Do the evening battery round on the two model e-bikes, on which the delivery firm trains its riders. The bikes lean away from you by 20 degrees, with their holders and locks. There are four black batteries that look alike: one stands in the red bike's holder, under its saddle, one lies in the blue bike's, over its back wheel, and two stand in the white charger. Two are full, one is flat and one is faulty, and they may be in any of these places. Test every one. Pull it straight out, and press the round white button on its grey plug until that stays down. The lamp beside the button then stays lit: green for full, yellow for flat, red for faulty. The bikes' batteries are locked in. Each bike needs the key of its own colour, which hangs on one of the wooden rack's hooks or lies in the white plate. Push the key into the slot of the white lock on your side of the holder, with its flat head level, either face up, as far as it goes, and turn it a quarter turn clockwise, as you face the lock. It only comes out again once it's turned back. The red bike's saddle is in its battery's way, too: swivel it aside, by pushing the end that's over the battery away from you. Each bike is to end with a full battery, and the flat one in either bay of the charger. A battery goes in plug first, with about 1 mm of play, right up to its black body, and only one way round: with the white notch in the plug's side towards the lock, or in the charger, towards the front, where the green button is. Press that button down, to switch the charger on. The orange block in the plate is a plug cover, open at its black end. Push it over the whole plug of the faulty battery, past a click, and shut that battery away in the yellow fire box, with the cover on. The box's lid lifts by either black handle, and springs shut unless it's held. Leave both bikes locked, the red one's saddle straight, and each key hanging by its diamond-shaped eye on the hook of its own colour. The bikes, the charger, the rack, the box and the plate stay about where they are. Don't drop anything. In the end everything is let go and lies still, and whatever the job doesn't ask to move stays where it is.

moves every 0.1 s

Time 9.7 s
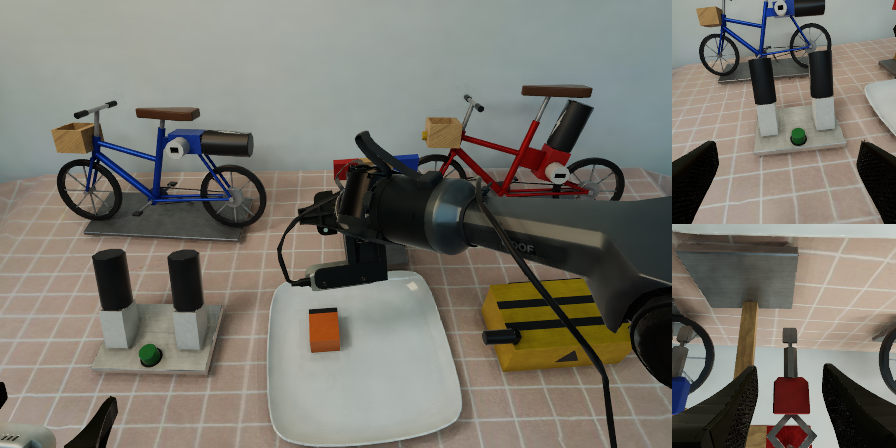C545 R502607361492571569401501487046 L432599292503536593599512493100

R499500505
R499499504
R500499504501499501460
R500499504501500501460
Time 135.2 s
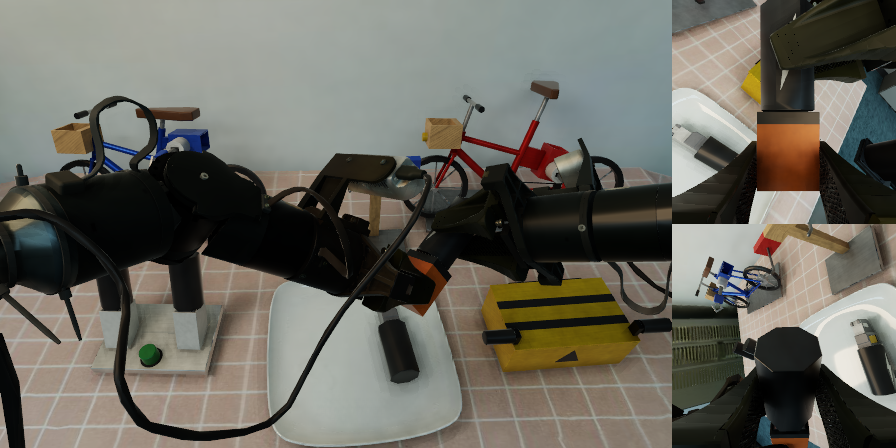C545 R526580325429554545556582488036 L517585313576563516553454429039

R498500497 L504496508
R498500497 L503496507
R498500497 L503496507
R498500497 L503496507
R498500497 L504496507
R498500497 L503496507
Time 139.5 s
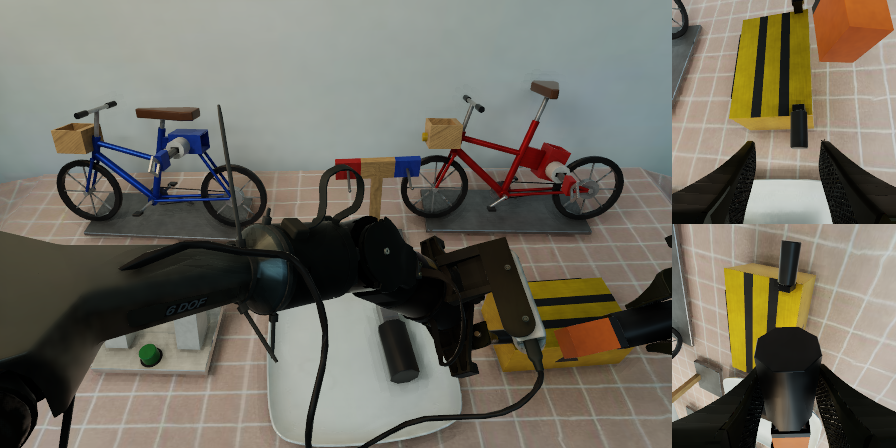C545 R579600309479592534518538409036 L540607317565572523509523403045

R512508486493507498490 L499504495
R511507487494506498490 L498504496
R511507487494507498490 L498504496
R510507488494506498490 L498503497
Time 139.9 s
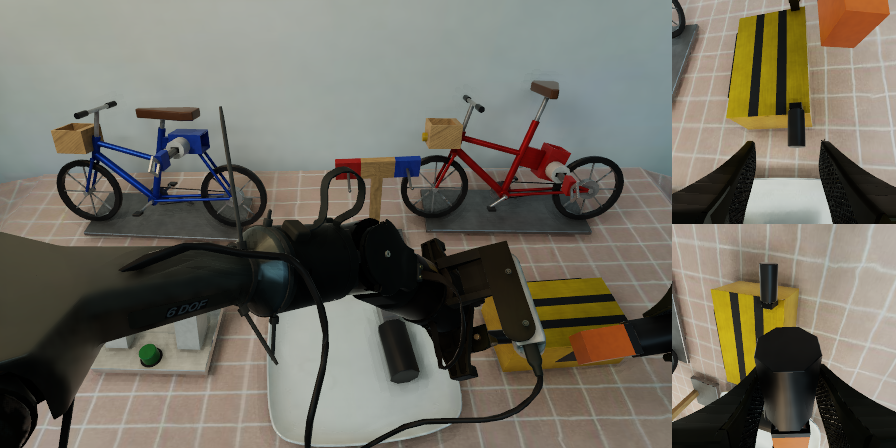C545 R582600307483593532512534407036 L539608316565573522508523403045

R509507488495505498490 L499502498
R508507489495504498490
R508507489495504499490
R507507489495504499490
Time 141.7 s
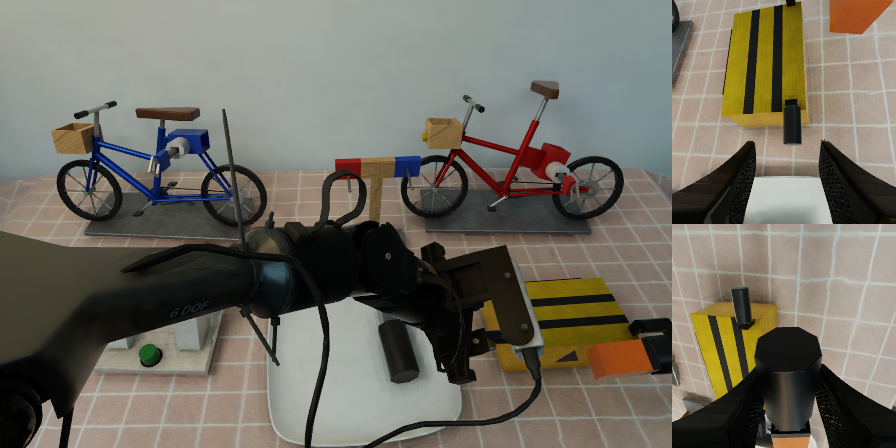C545 R586602303488595527506528404036 L539610315564574521507522403045

L513515501
L514510503
L513506504
L513504505
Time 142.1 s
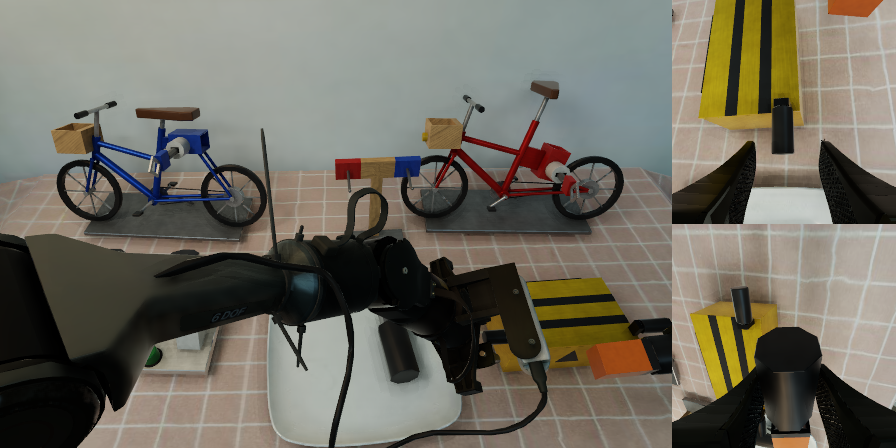C545 R586602303488595527506528404036 L542616315562576519505520402045

L512503504
L510500504
L509499504
L510499505
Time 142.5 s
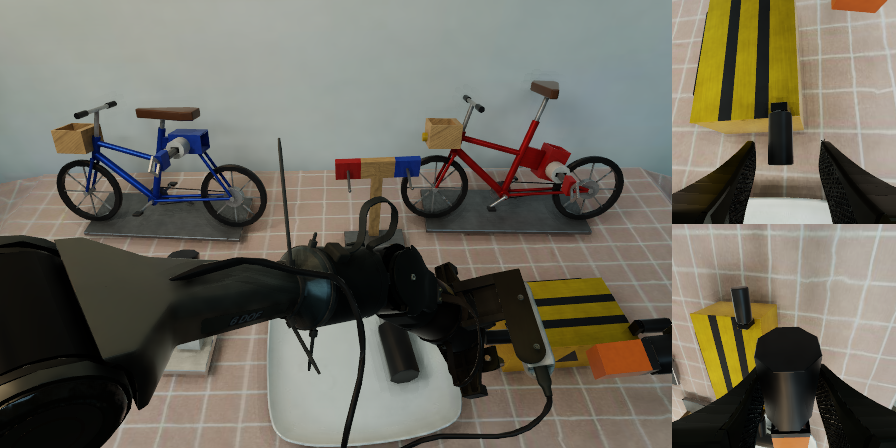C545 R586602303488595527506528404036 L544618315562576519505520402045

L511500506
L510500505
L508497504
L506495503
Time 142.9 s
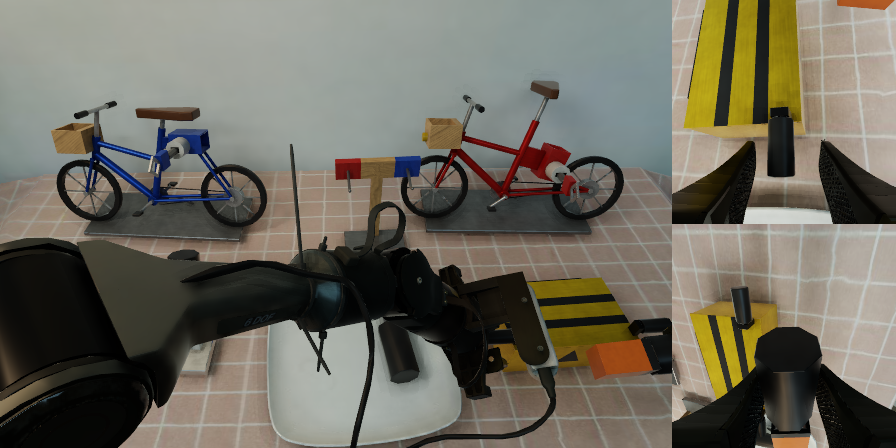C545 R586602303488595527506528404036 L545620315562576519505520402045

L505494503501499498460
L505494503501499498460
L505494504501499498469
L504496502500499498484
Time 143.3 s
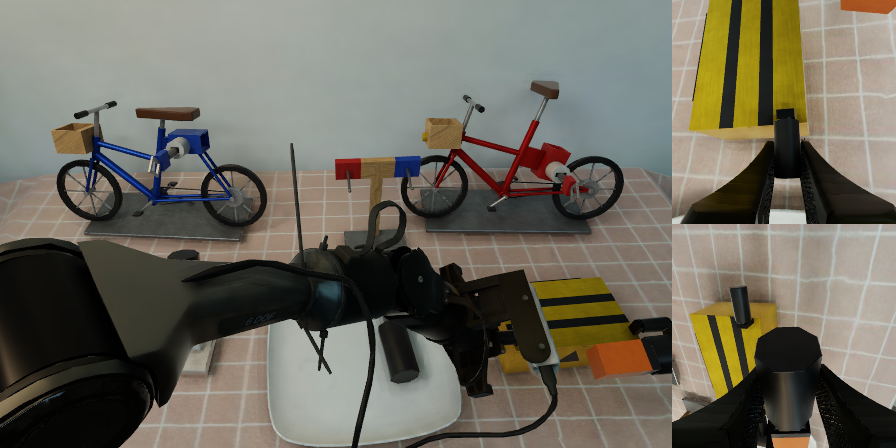C545 R586602303488595527506528404036 L546619316563575520506520402017

L503496502500499498484
L503496501501500499484
L502496501
L502496501
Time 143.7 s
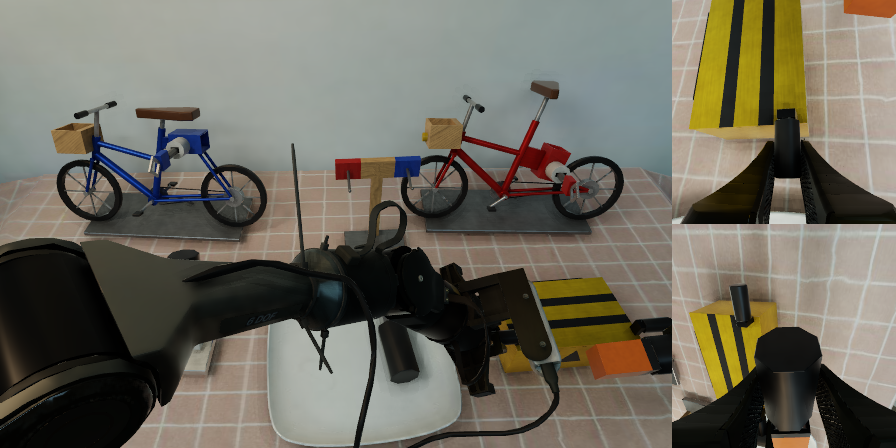C545 R586602303488595527506528404036 L546619316563575520507520402016

L502496501
L502497501
L501497500
L501498500
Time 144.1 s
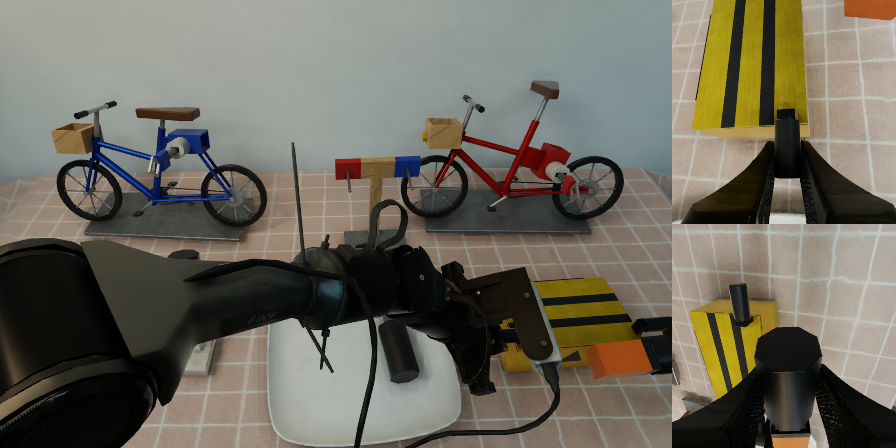C545 R586602303488595527506528404036 L546619316563575520507521402016

hold
hold
L500489502
L499480505501500500490
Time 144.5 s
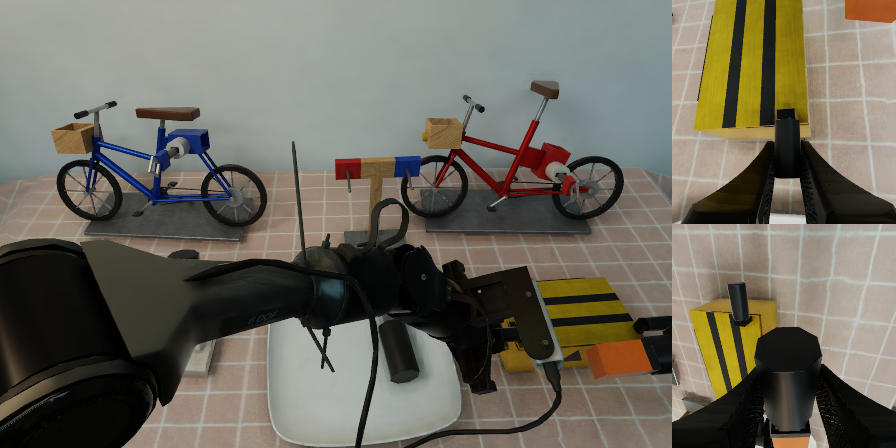C545 R586602303488595527506528404036 L547618317563575520506521402016

L498473509
L497469513502500500490
L495470517
L495472520502499500490
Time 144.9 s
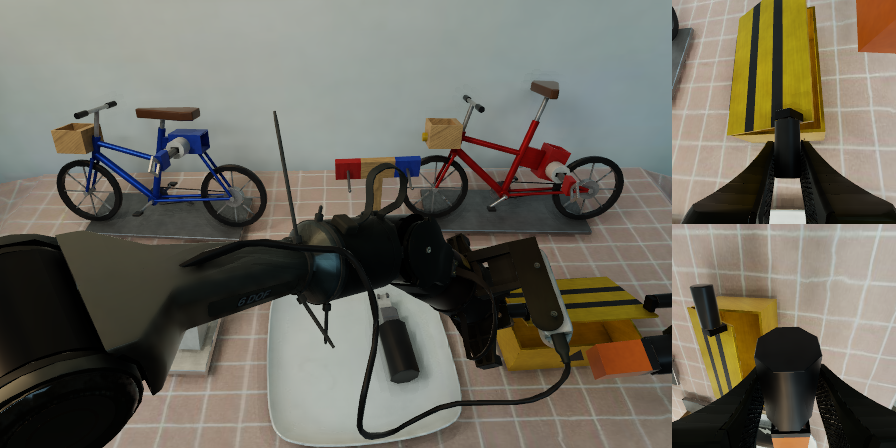C545 R586602303488595527506528404036 L547610321563574522506524403016

L494475523502499500490
L494477525502499500490
L493481527502499500490
L493485528
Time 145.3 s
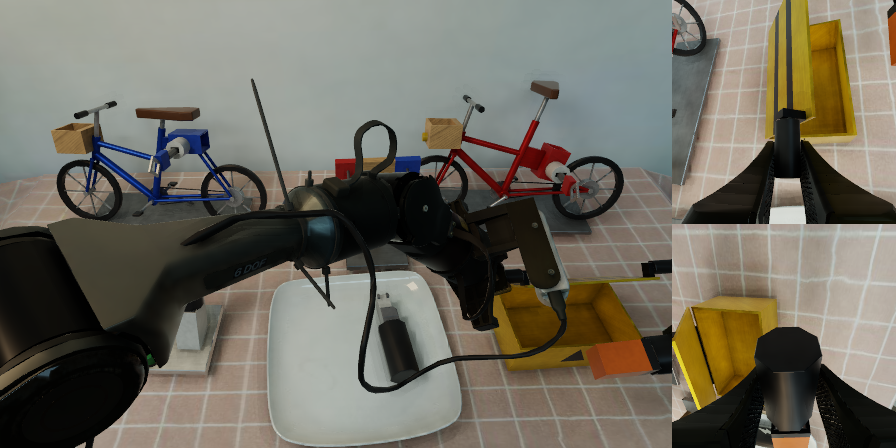C545 R586602303488595527506528404036 L547604329563574524506527404016

L493489531502499500490
L493492533
L493496533502499500490
L493499530
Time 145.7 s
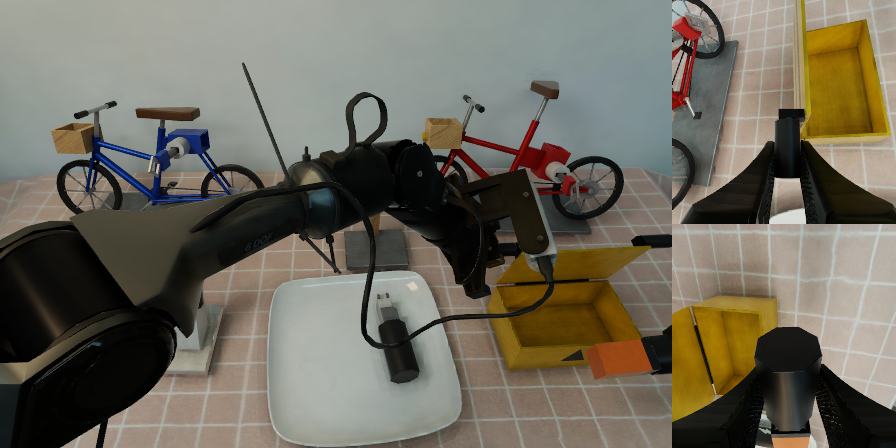C545 R586602303488595527506528404036 L546602337563573525505529404016

L493501526502498500490
L494502518
L494503516
L494504516
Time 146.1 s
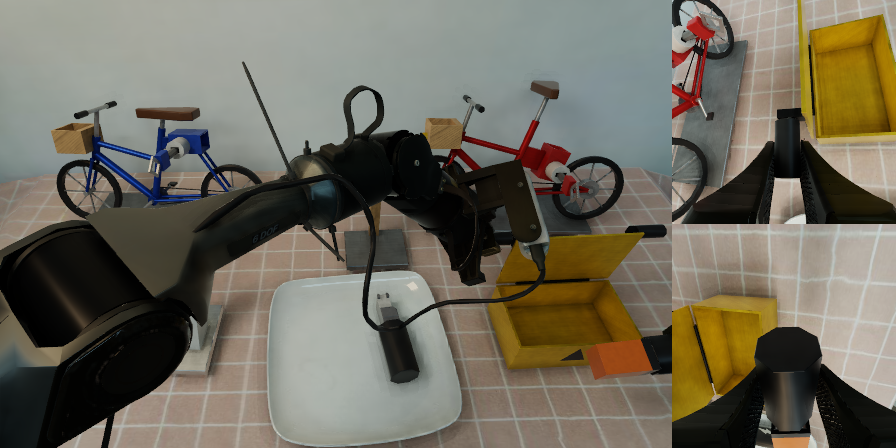C545 R586602303488595527506528404036 L546602341563573526504531405016

L493505517
L493506516
L493506516
L493507516
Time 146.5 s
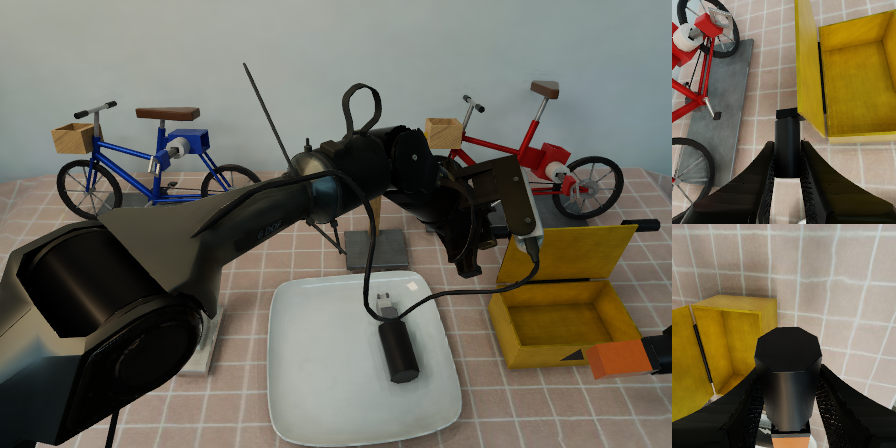C545 R586602303488595527506528404036 L546602344563573527504532405016

L493507513
L493506510
L493505508
L493505507
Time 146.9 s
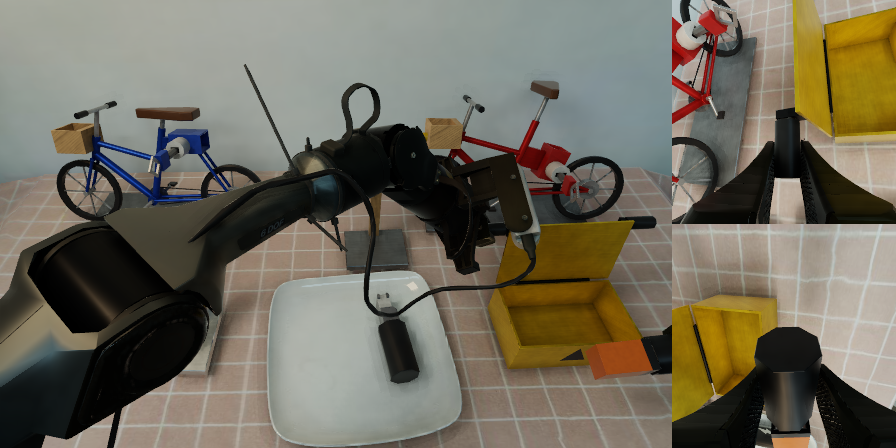C545 R586602303488595527506528404036 L546603346563572527504532405016

L493505506
L493505506
L493504506
L494504506
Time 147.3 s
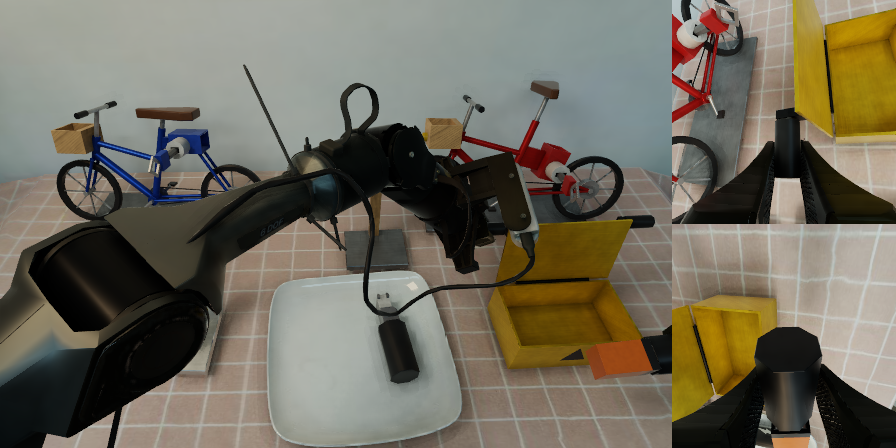C545 R586602303488595527506528404036 L546603346564572527505531405016

L494504505
L495503503
L497502502
L498502500
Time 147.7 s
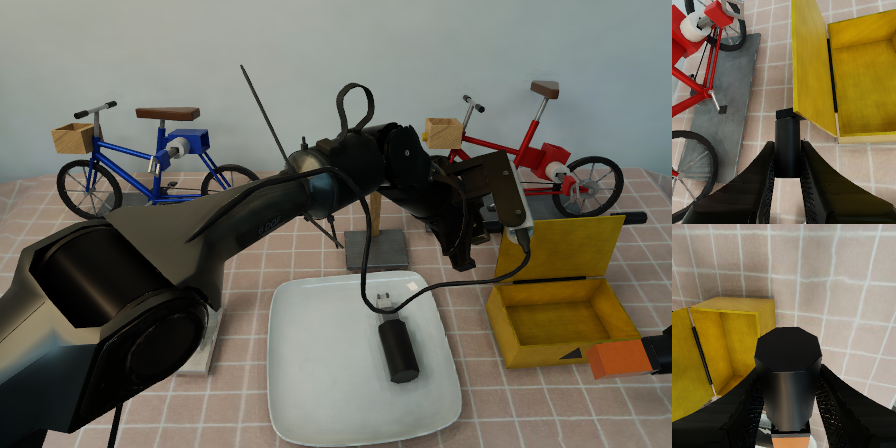C545 R586602303488595527506528404036 L545603347563572527507530405016

hold
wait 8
R495501514499501499490
R489501528498501499490
R490500532
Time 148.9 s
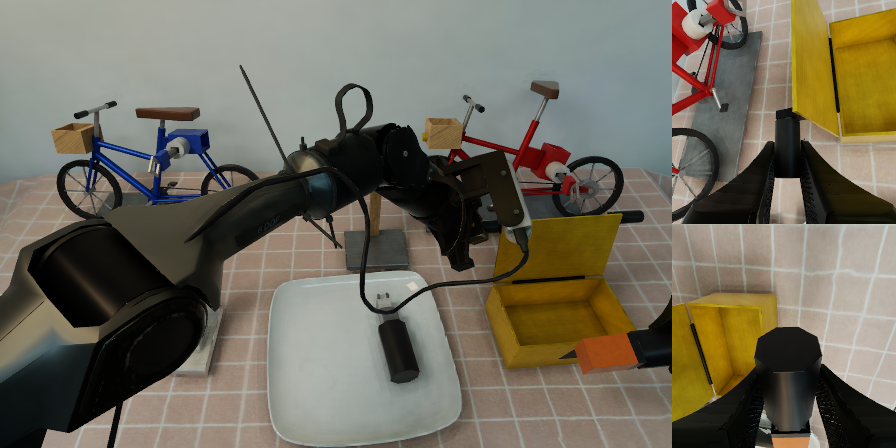C545 R583603306488596524506525403036 L545604348563572528507530405016

R490500538499503499490
R489500541499503498490
R490501536499503498490
R492508534499502498490
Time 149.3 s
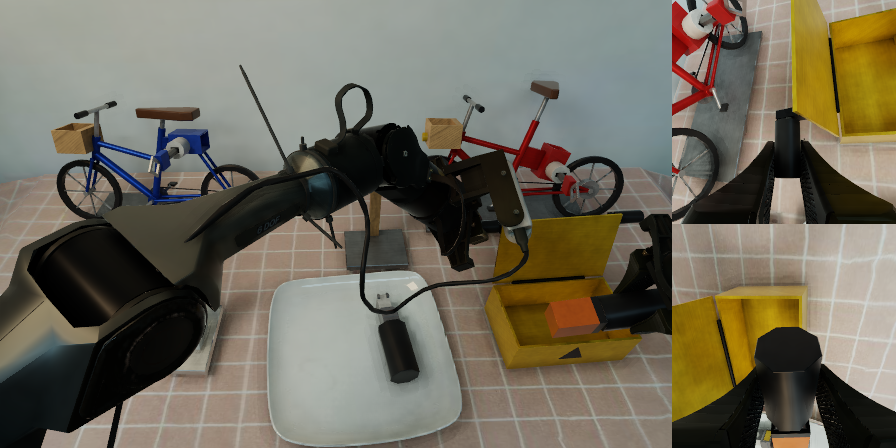C545 R579604317490597522504522403036 L545604348563572528507530405016

R492517533
R495525528
R498529523
R500521515
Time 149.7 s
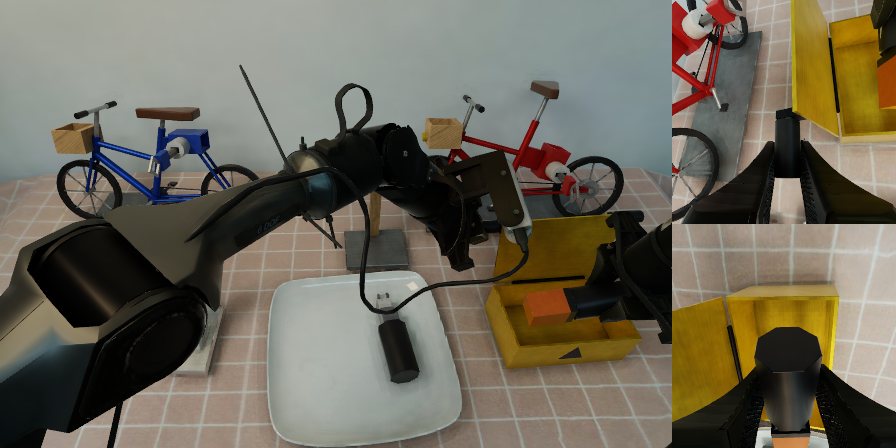C545 R578611325491597521504521402036 L545604348563572528507530405016

R501520511
R500520508
R500519507
R500517507
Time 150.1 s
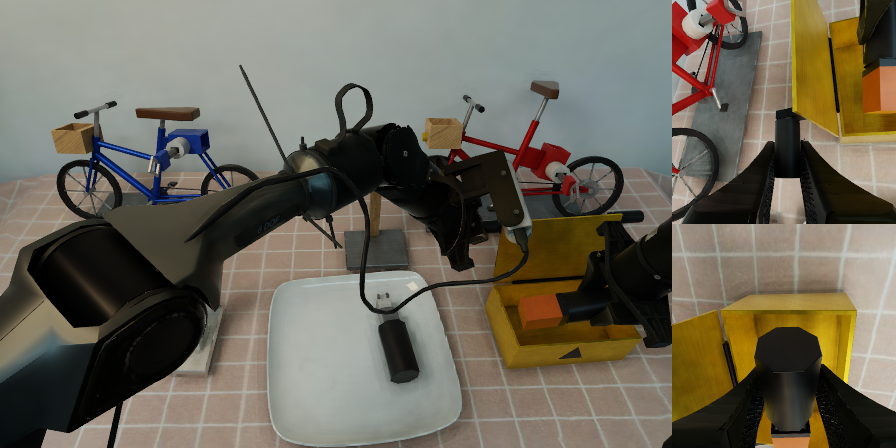C545 R578617326492597521503521402036 L545604347563572528507530405016

R499514507
R499513507
R499509505
R499509504
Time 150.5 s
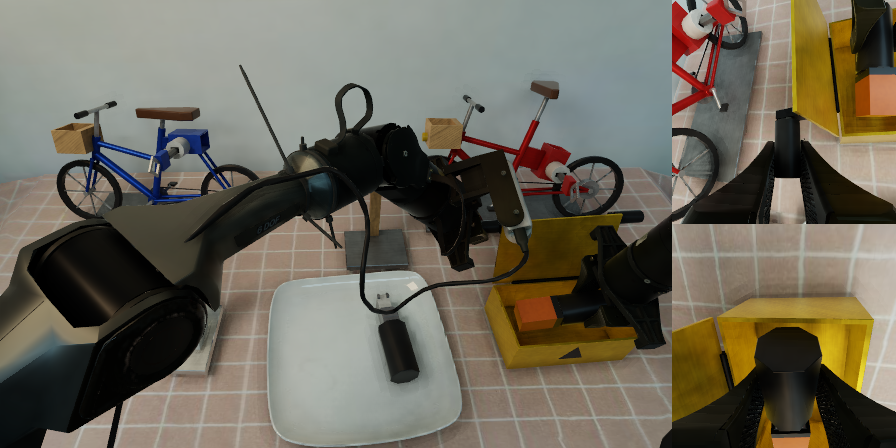C545 R578620328492597521504521402036 L545604347563572528507530405016

R499509504
R499511504
R499511505
R499508504
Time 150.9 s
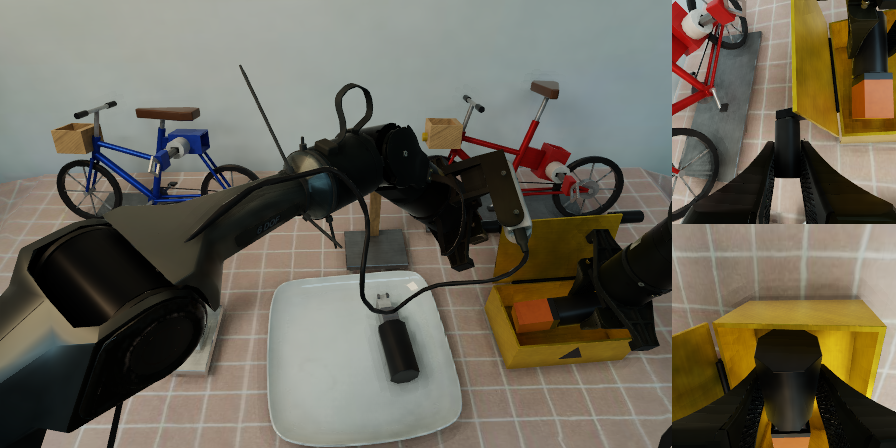C545 R578623329492597521504521402036 L545604347563572528507530405016

R499505503
R499503502
R499503502
R499503501
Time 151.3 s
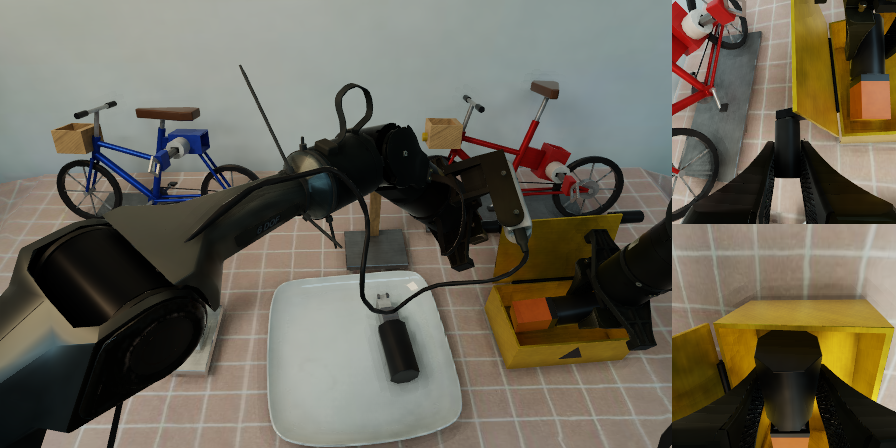C545 R578623329491597522504522403036 L545604347563572528507530405016

R499503500
R500502500
hold
R500502499
hold
R500502499499501500514
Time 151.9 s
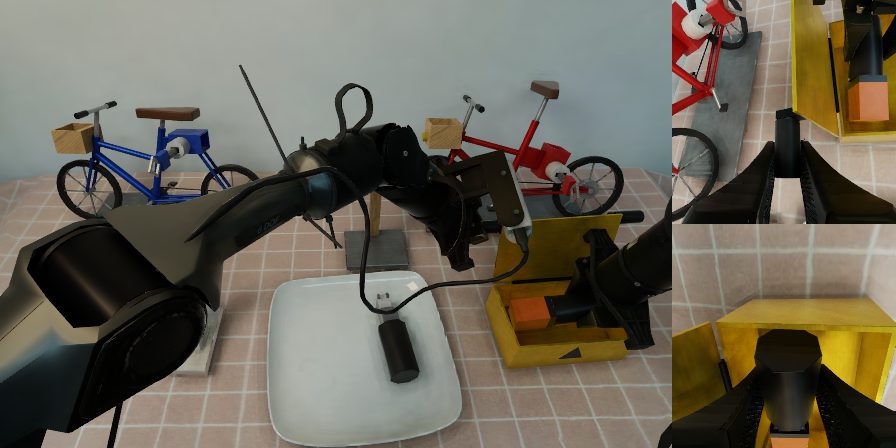C545 R578623330491597522503523403036 L545604347563572528507530405016

R500501499499501500510
R500501499499501500508
hold
R501498499
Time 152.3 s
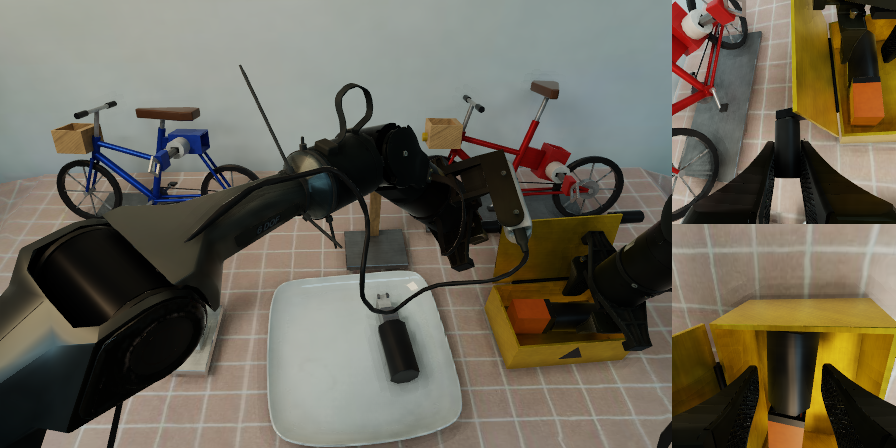C545 R577624329491597521503522402045 L545604347563572528507530405016

R501498499
R501498500
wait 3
R500489497
R500480494
R500469490
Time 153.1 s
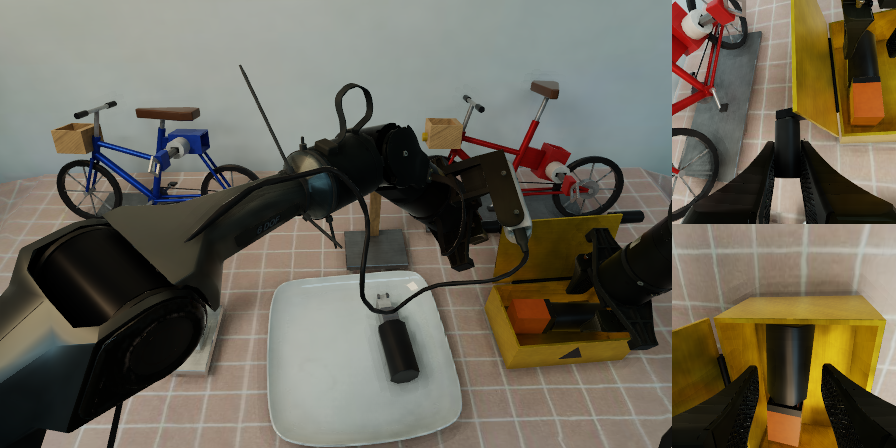C545 R577621328491597521503522402045 L545604347563572528507530405016

R501463489
R501458487
R502455486
R504456473502501500500
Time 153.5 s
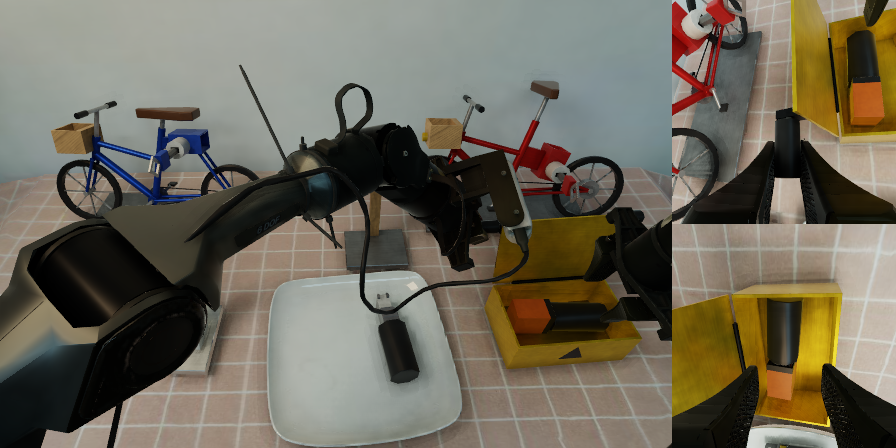C545 R577607324491597522504523403045 L545604347563572528507530405016

R505457462503501499500
R506461452504501499500
R506466446504501499500
R505480461
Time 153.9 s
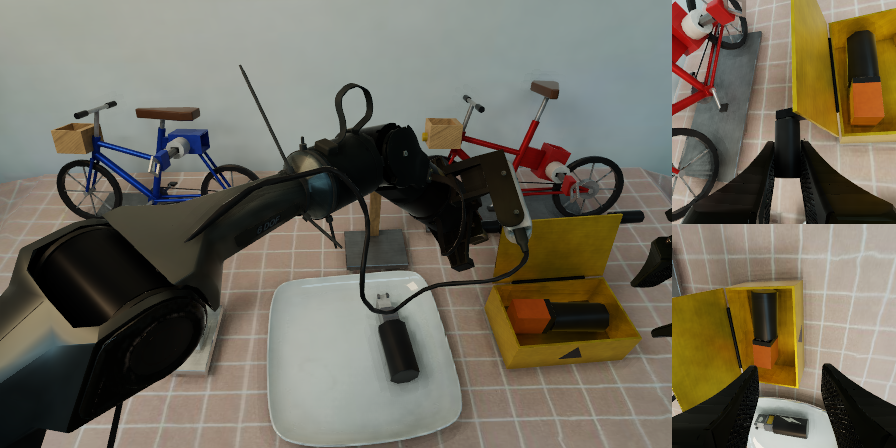C545 R578594310492596528503528404045 L545604347563572528507530405016

R503491479
R501499494
hold
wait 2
L502496488
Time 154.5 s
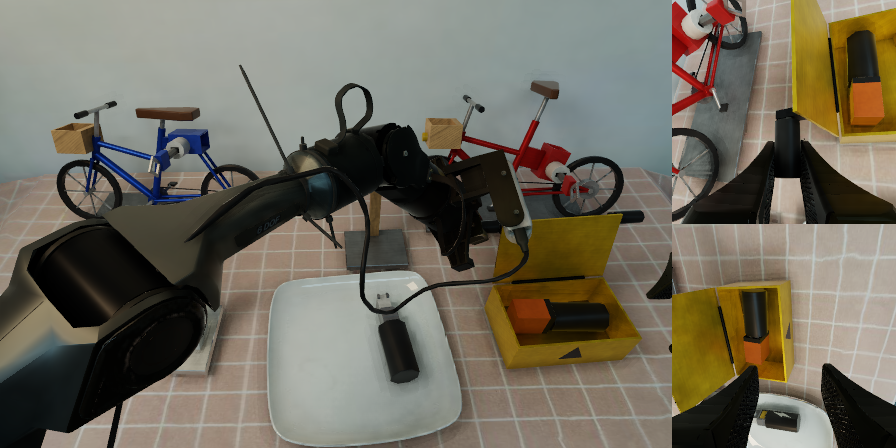C545 R579592306492596528503528404045 L545603347563572528507530405016

L503492476499500501490
L503493468498500501490
L503496465
L504502466499499499490
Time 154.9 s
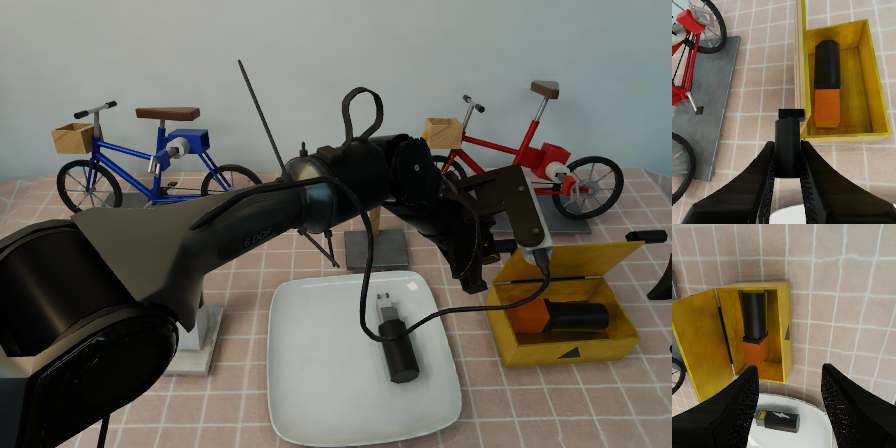C545 R579592306492596528503528404045 L545602335562575524506526404016

L504506468499499499490
L505510471499498498490
L506511474499497497490
L506503486500497496490
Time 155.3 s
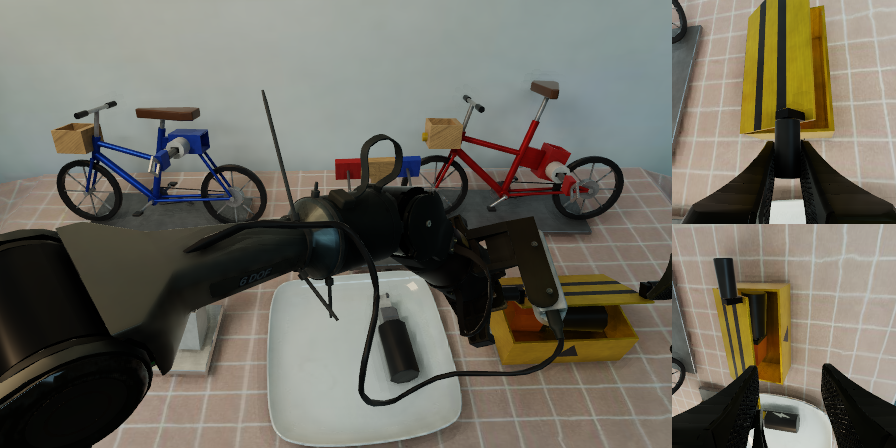C545 R579592306492596528503528404045 L546609324560577521503524403016

L506503490499497495490
L507502492499497495490
L507503492500497495490
L507498496500497495490
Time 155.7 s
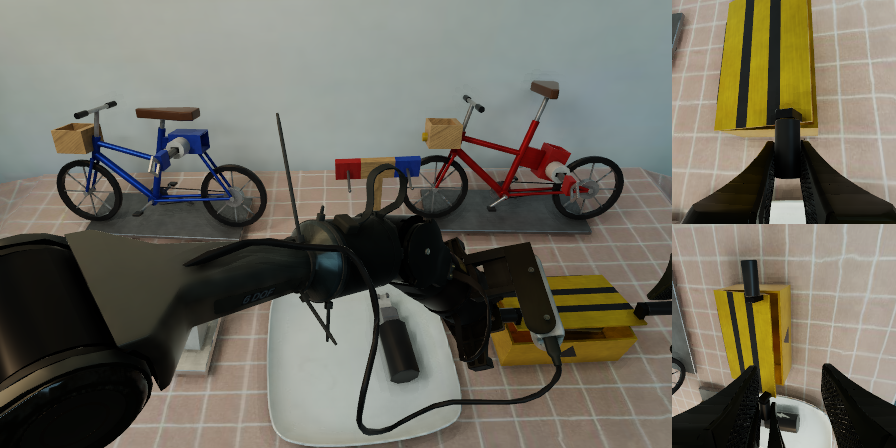C545 R579592306492596528503528404045 L545614320560578520504522403016

L508497497500498495490
L508498498500498495490
L508499498500498495490
L509500498500498495490
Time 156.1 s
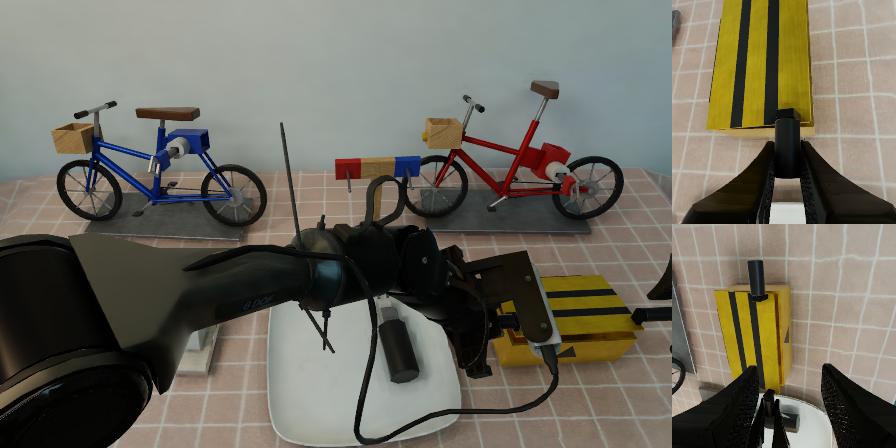C545 R579592306492596528503528404045 L545616319561577520505522403016

L509501497500498496490
L509502497499498496490
L509502497499498496490
L509501497499498496490
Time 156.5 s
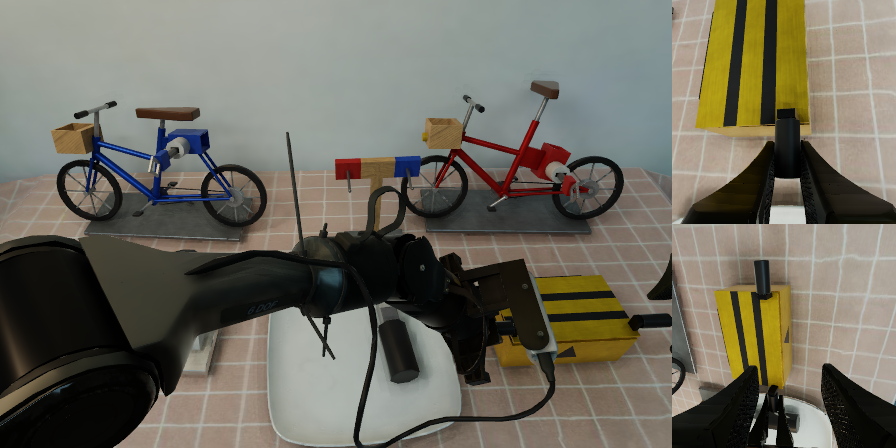C545 R579592306492596528503528404045 L545618319561577520505521402016

L509498498500498496490
L509495498500498497490
L509494498500498497490
L509494499500498497490
